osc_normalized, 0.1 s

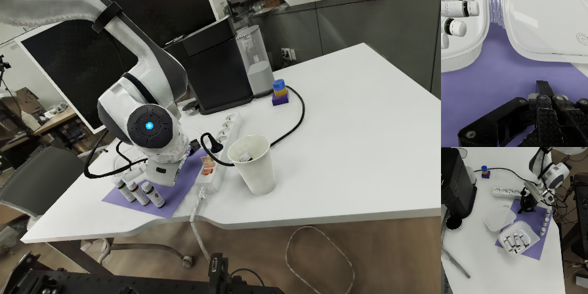R 510 -41 23, 62 44 -65, 57 -82 -1, 1. Camera 38 -423 357, 76 40 -52, 22 -90 -38

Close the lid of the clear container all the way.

[0.000, 0.000, 0.000, 0.000, 0.003, 0.004, 0.97]
